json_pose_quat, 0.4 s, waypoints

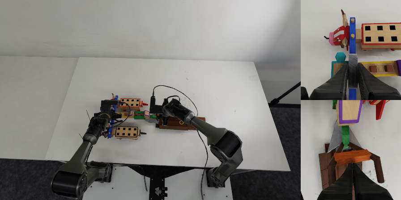R 308 -10 129, 28 16 -95, 96 -3 28, 0. L 302 281 139, 62 1 -79, 0 -100 -1, 14. Camera -81 34 996, 48 3 -88, 4 -100 -1
{"right": {"position": [0.308, -0.010, 0.129], "rotation": [0.041, 0.700, 0.695, 0.159], "gripper": 0.000}, "left": {"position": [0.302, 0.281, 0.139], "rotation": [0.005, -0.945, 0.003, -0.326], "gripper": 0.014}}

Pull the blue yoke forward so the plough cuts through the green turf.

{"right": {"position": [0.308, -0.012, 0.153], "rotation": [0.039, 0.700, 0.695, 0.161]}, "left": {"position": [0.310, 0.276, 0.141], "rotation": [-0.002, -0.941, 0.008, -0.339], "gripper": 0.000}}
